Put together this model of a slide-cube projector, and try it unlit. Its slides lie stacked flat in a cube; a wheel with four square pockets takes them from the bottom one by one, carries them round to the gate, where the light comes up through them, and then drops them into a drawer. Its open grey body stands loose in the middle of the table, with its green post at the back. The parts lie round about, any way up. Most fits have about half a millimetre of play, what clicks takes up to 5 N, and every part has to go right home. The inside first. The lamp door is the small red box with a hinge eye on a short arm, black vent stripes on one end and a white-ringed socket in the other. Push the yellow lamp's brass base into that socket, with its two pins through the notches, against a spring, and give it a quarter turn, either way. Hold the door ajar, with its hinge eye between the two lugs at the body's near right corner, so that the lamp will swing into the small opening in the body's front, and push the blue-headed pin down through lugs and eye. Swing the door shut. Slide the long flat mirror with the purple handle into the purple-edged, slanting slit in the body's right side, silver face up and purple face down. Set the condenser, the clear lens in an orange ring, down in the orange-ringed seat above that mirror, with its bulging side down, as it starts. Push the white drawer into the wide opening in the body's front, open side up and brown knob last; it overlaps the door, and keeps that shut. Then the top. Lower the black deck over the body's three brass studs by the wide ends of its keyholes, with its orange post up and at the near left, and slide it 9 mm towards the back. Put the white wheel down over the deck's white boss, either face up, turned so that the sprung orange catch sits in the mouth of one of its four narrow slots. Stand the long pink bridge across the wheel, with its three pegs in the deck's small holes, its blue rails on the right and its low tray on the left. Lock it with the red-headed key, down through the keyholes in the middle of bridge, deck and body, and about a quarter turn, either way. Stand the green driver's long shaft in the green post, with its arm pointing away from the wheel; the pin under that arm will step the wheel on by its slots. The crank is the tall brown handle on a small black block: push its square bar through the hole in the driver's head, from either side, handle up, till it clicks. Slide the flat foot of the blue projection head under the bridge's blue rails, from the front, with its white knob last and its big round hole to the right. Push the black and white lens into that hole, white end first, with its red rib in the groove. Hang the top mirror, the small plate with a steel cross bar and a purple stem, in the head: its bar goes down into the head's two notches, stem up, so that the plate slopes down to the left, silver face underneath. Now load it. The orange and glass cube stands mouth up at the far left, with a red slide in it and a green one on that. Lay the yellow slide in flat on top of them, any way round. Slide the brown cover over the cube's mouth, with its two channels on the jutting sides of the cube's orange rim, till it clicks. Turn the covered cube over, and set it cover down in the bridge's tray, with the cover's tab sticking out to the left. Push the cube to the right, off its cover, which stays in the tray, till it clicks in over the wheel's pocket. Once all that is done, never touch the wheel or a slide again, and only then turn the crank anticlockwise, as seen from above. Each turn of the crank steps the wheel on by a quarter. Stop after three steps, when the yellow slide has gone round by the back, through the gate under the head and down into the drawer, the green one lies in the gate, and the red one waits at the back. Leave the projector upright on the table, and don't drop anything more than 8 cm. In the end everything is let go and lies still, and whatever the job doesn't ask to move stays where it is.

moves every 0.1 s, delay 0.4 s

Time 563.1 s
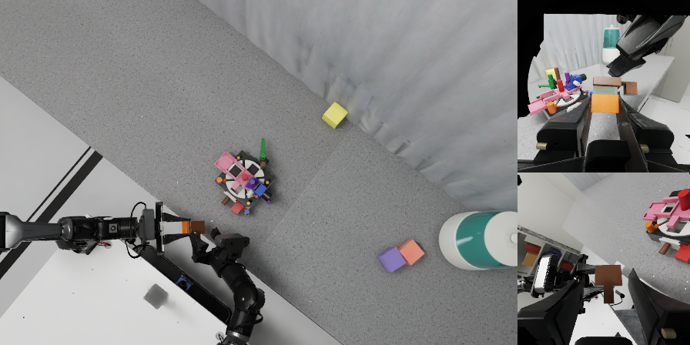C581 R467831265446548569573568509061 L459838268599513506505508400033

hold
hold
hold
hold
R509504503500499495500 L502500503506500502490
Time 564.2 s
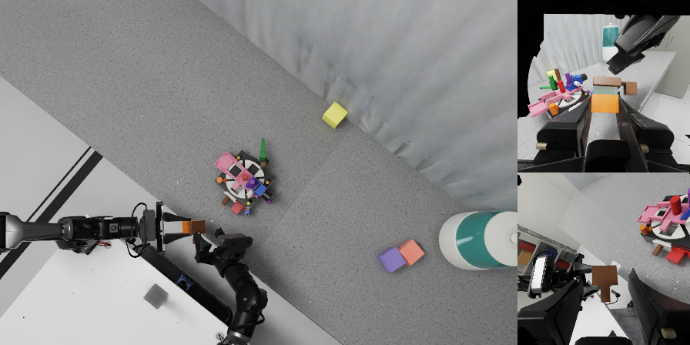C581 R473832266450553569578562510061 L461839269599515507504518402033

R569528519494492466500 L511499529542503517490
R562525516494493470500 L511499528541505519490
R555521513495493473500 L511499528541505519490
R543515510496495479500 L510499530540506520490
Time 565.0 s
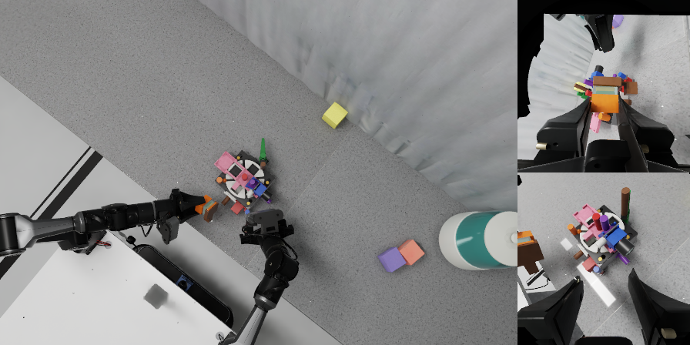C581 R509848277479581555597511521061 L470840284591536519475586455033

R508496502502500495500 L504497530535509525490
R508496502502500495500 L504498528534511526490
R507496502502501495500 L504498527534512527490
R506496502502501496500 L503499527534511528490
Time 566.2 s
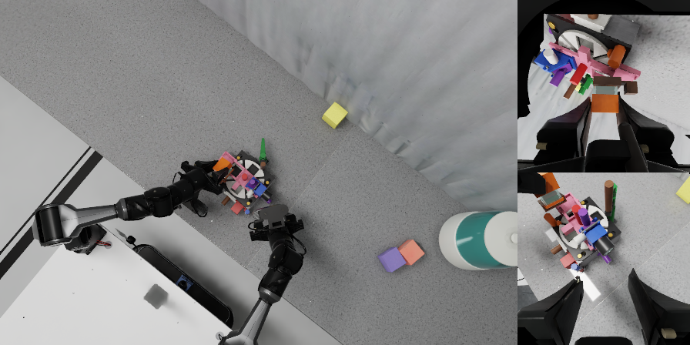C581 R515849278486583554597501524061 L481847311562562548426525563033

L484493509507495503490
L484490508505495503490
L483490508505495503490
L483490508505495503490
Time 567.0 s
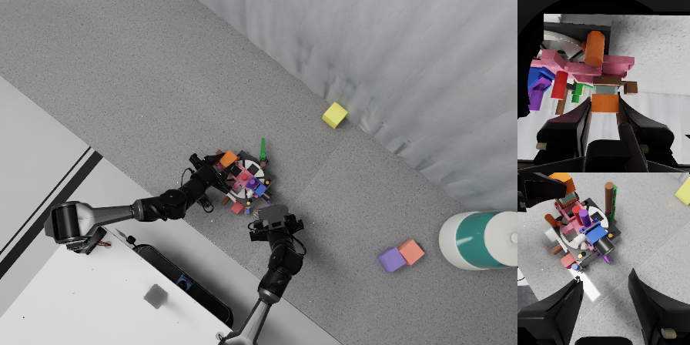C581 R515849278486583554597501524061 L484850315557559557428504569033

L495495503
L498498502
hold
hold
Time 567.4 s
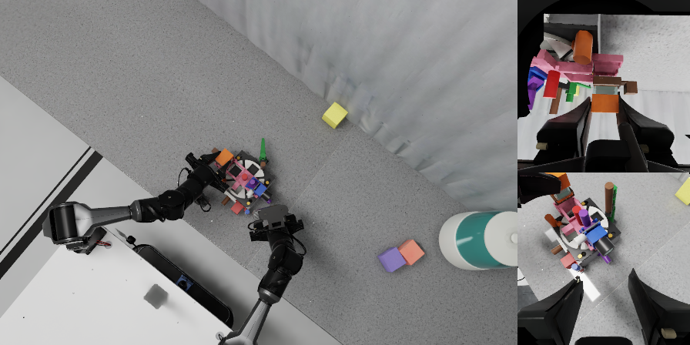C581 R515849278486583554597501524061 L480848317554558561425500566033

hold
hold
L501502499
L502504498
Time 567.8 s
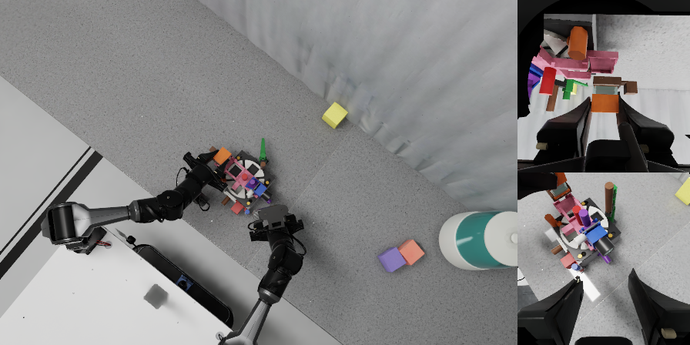C581 R515849278486583554597501524061 L479848317553558562424500565033

L503507498501501500490
L503509497
L503512497
L504513496
L504513497
L503514498
L502513499
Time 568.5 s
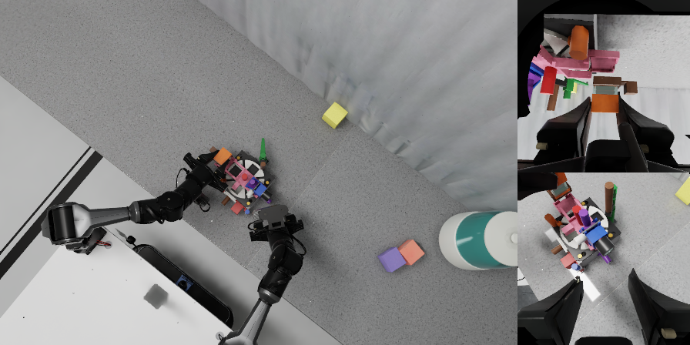C581 R515849278486583554597501524061 L480848317553557563424499565033

L501513499
L501511499
L501510499
L500509499
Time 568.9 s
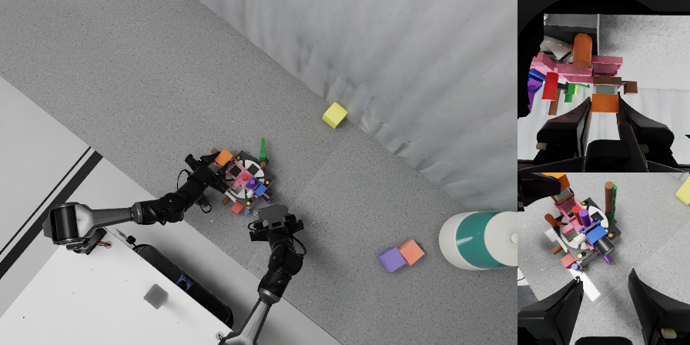C581 R515849278486583554597501524061 L481851316554557562424499566033

L500508499
L500507499
L500507499
L500507499
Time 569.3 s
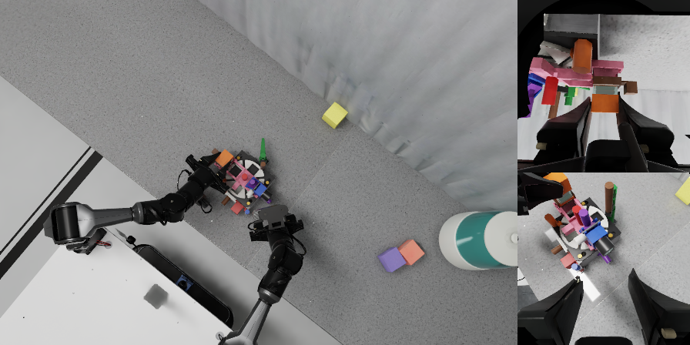C581 R515849278486583554597501524061 L481852316554557562425500566033

L500506499
L500503499
hold
hold
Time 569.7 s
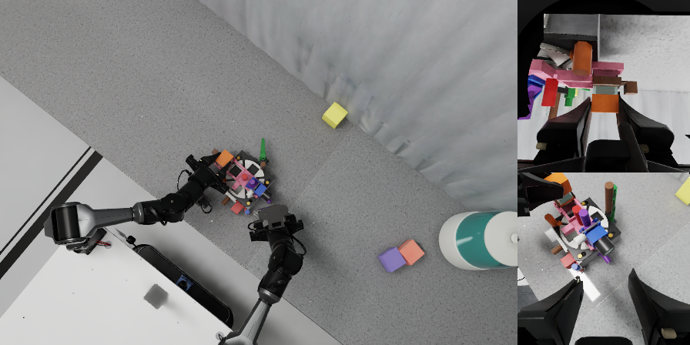C581 R515849278486583554597501524061 L481853316554557562425499566033

hold
L500501500
L501502499500501500490
L501503499
L501503500
L500502499
L500502499
L501502500
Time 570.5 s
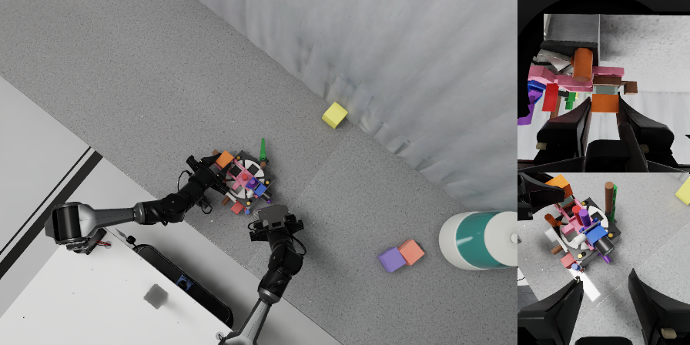C581 R515849278486583554597501524061 L481854316554557561425499567033

L501501501
L501501500
L500501500
L500502500
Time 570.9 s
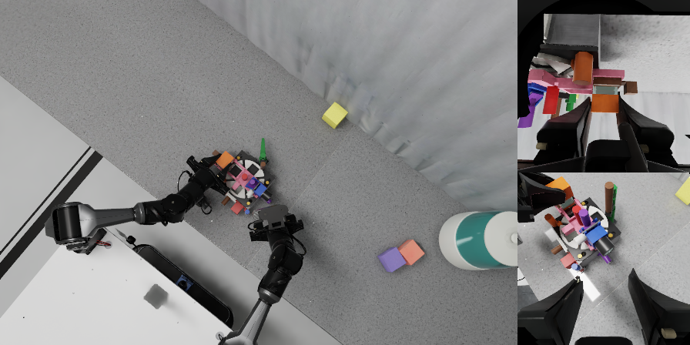C581 R515849278486583554597501524061 L481855315554557561425499567033

L500503500
L500504500
L500504500
L500503500
hold
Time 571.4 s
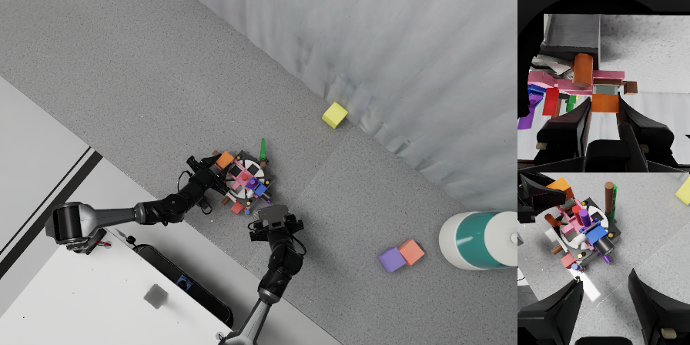C581 R515849278486583554597501524061 L481855315554557561426499567033

hold
hold
hold
L501501499
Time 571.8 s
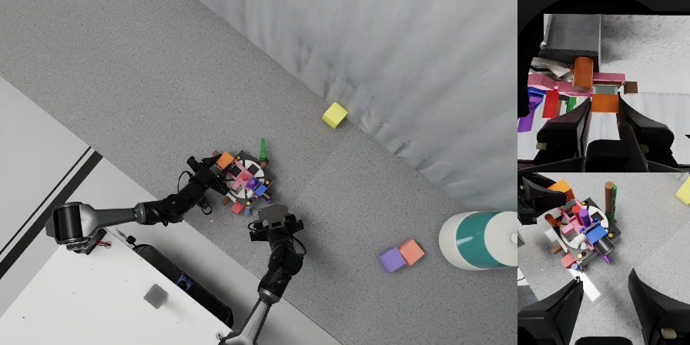C581 R515849278486583554597501524061 L481856315555557561426499567033

L503500498498499500490
L504500497
L505500496
L505500495
L506500493
L507500493
L508500492
L509500492
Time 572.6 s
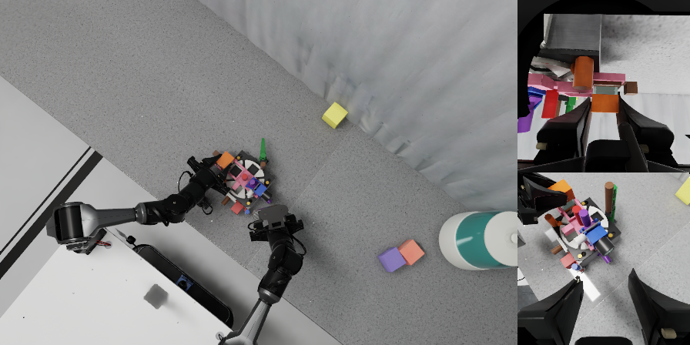C581 R515849278486583554597501524061 L481856315553558562425499566033

L509500492
L509500492
L509500492
L508500493
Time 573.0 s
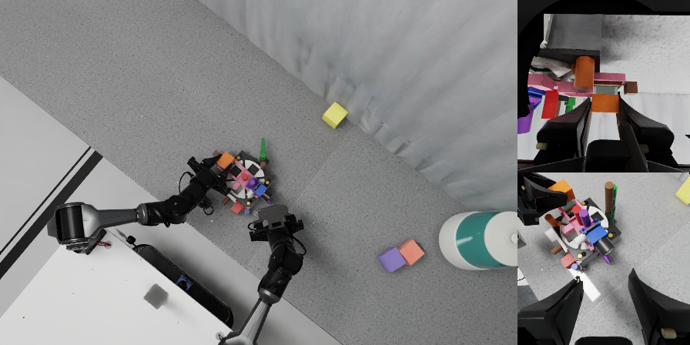C581 R515849278486583554597501524061 L481856315552558563424498565033

L508500493
L507500493499502499490
L507500494499503499490
L507500494499503499490
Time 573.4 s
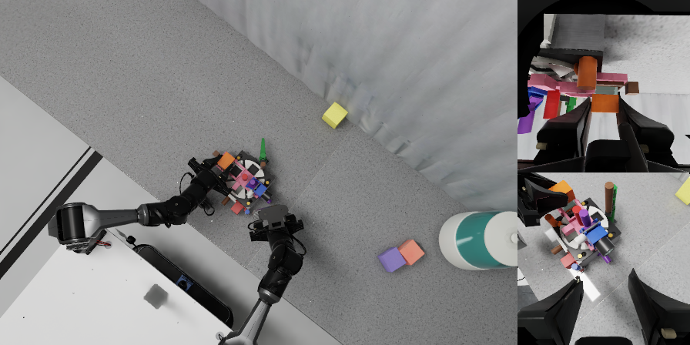C581 R515849278486583554597501524061 L482856315552558563424498565033

L507500494499503499490
L506500494499503499490
L506500494499503499490
L506500494499503499490
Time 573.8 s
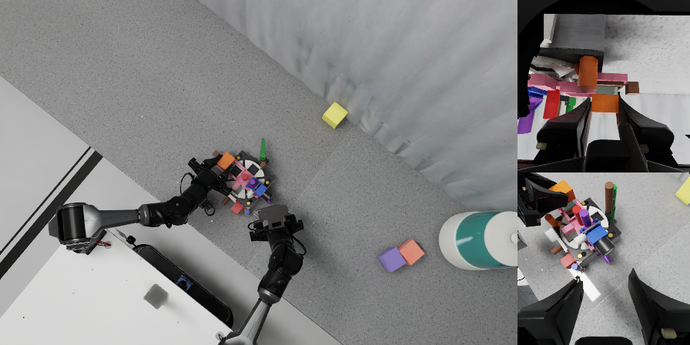C581 R515849278486583554597501524061 L482856315551558563423498564033

L506500494499503499490
L506500494499503499490
L506500494499503498490
L506500494499503498490
L506500494499503498490
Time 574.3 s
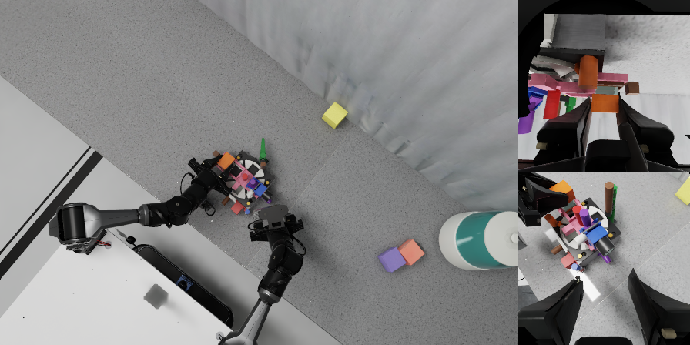C581 R515849278486583554597501524061 L482856315551559563423498564033

L505500496499503499490
L503501497499503499490
L502501498499503499490
L501501499499503499490
L500501500499503499490
L498501502499503499490
L499501501
L500501501
L501501499
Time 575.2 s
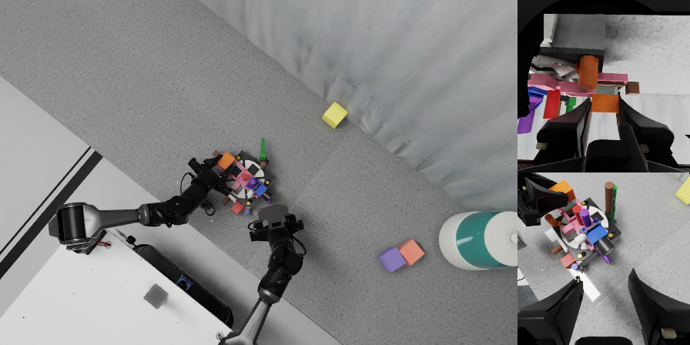C581 R515849278486583554597501524061 L482856315551559562423499564033

L502501498
L503501497
L504501495
L505501494
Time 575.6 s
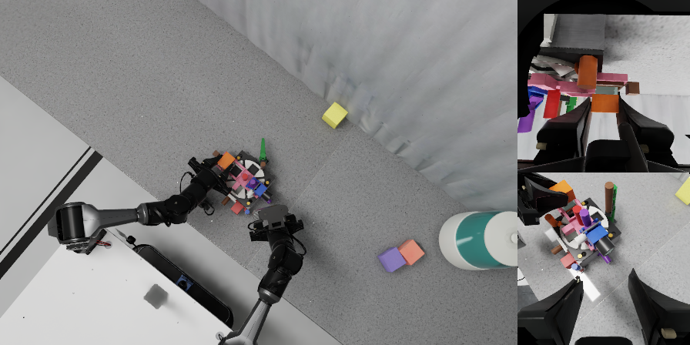C581 R515849278486583554597501524061 L482856315552559562424499565033

L507501494
L507501493
L508501493
L508501493
L508501493
L508501493499503499490
L508501493499503499490
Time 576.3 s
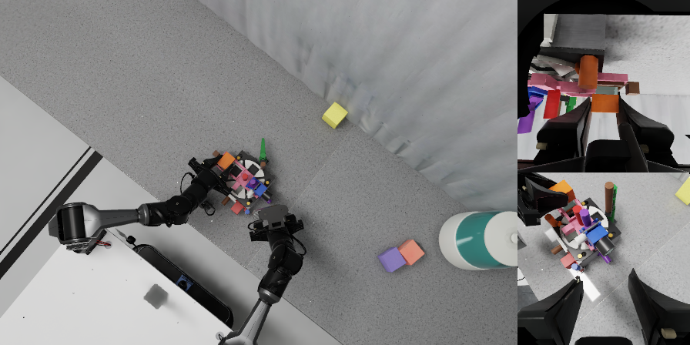C581 R515849278486583554597501524062 L482856315551559563423498564033

L508501493499503499490
L508501493499503499490
L507501493499503499490
L508501493499503499490
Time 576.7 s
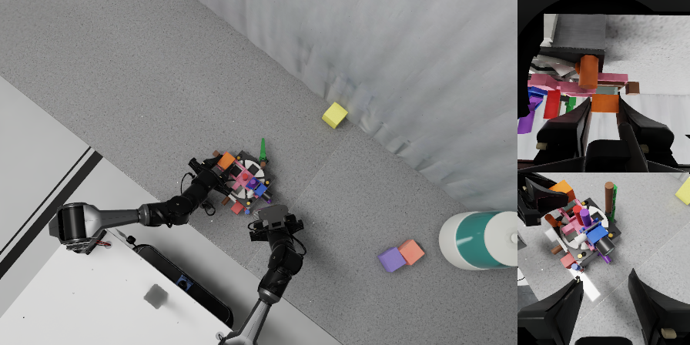C581 R515849278486583554597501524062 L482856315551559563423498564033

L508501493499503499490
L507501493499503499490
L507501493499503499490
L508501493499503498490
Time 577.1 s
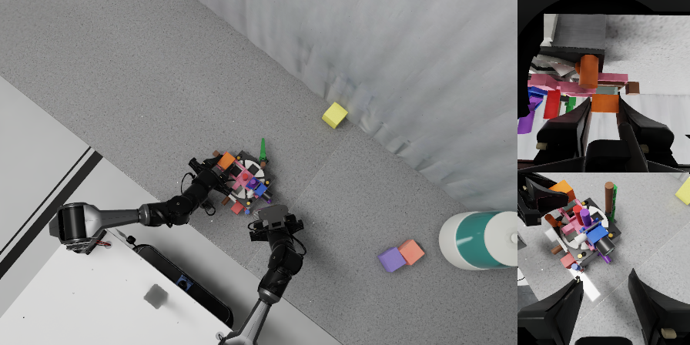C581 R515849278486583554597501524062 L482856315550559563423498564033

L508501493499503498490
L506501494499503499490
L505501496499503499490
L503502497499503499490
L502502498499503499490
L501502499499503499490
L499502500498503499490
L498502501498503499490
L497502502
L499502501
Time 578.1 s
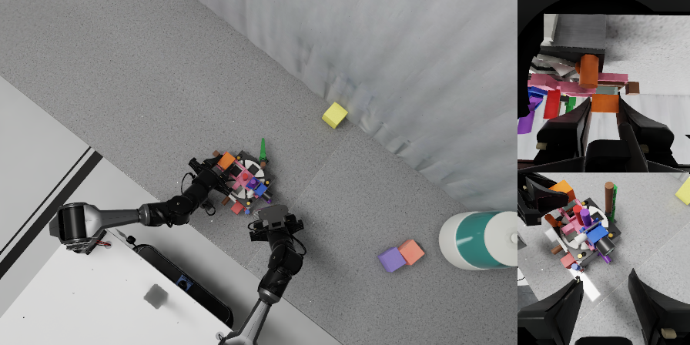C581 R515849278486583554597501524062 L482856315550560563423498564033

L501502500
L502502498
L502502497
L504502496
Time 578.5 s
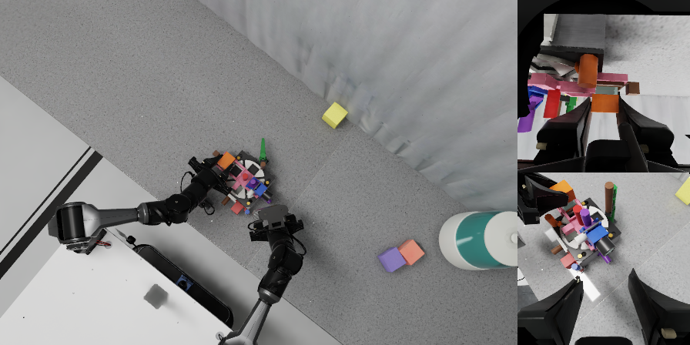C581 R515849278486583554597501524062 L482856315552560561424499565033

L505502495
L506502494
L508502493
L508502493
L509502492
L509502492
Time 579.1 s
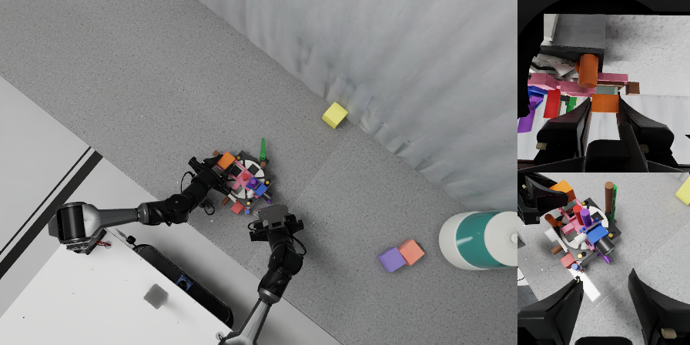C581 R515849278486583554597501524062 L482856315551560562424499564033

L509502492499503499490
L509502492499503499490
L509502492499503498490
L509502492499503498490
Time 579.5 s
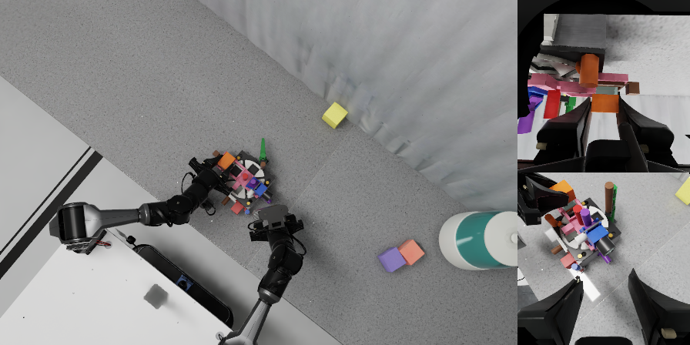C581 R515849278486583554597501524062 L482856315550560562423498564033

L509502492499503498490
L509502492499503498490
L509502492499503498490
L509502492499503498490
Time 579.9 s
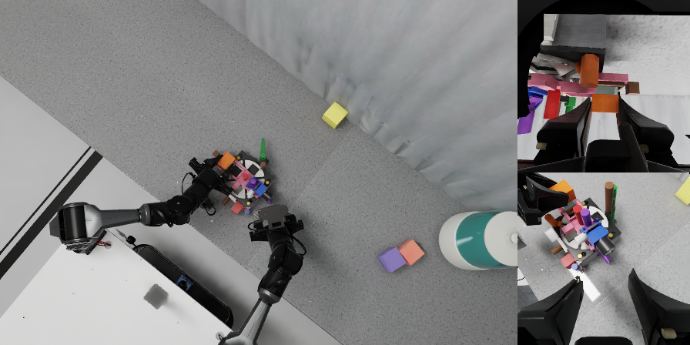C581 R515849278486583554597501524062 L482856315549560563423498563033

L509502492499503498490
L509502492499503498490
L509502492499503498490
L509502492499503498490
L508502492498503499490
L507502492498503499490
L507501492498504499490
L506501492498504499490
L506501491498505499490
L507502490498505499490
L506501489498505499490
L506501489498505499490
L506501489498505498490
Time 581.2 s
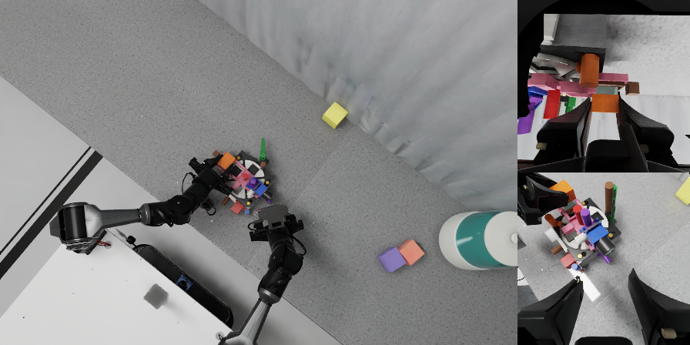C581 R515849278486583554597501524062 L482856315549561562423498563033

L503502492498503499490
L498501497
L497501498
L497501499
